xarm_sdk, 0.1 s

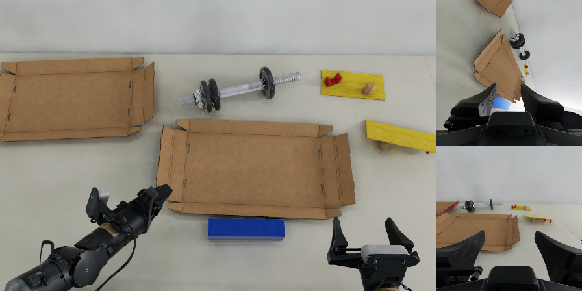R 180 -297 178, 95 1 -31, 1 -100 1, 100. L 230 117 166, 68 -50 -53, 34 -43 84, 50. Camera 11 0 909, 42 0 -91, 2 -100 1
right.set_servo_cartesian([180.2, -297.2, 178.5, 178.4, -72.0, 2.0])
right.set_gripper_position(850)
left.set_servo_cartesian([229.6, 116.5, 166.2, 122.6, -7.3, 49.1])
left.set_gripper_position(424)

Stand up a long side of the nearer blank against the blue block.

left.set_servo_cartesian([223.4, 77.4, 117.6, 129.6, 9.0, 60.0])
left.set_gripper_position(289)
